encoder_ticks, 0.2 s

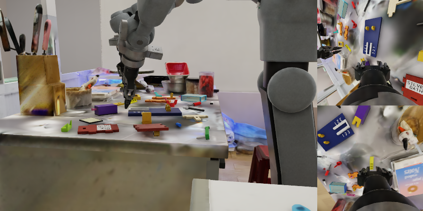R joints -153 -79 78 44 40 -39 -67, 626 -222 73, -4 -17 -98, 96 -27 0, 30. L joints 151 52 -76 -89 7 -10 15, 558 66 58, 29 -49 -82, -29 77 -57, 57. Camera 256 1110 236, 17 -97 -18, -99 -17 0
304,1154,2936,2550,2505,1610,1289,30,3762,2640,1180,1034,2128,1936,2223,57

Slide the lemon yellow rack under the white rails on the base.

297,1156,2936,2550,2507,1610,1300,30,3762,2641,1181,1034,2127,1936,2223,58
